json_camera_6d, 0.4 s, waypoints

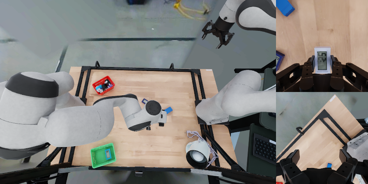R 405 -275 717, -2 41 91, 70 66 -28, 85. L 70 194 854, 1 39 92, -12 92 -39, 32. Camera 930, 2 -41 -91
{"right": {"position": [0.405, -0.275, 0.717], "rotation": [0.716, -0.632, 0.297, 0.698, 0.657, -0.285], "gripper": 0.085}, "left": {"position": [0.070, 0.194, 0.854], "rotation": [0.993, 0.103, -0.055, -0.117, 0.915, -0.386], "gripper": 0.032}}

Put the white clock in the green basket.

{"right": {"position": [0.405, -0.275, 0.717], "rotation": [0.716, -0.632, 0.296, 0.698, 0.657, -0.285], "gripper": 0.085}, "left": {"position": [-0.066, 0.263, 0.786], "rotation": [0.828, 0.523, -0.202, -0.559, 0.741, -0.372], "gripper": 0.000}}
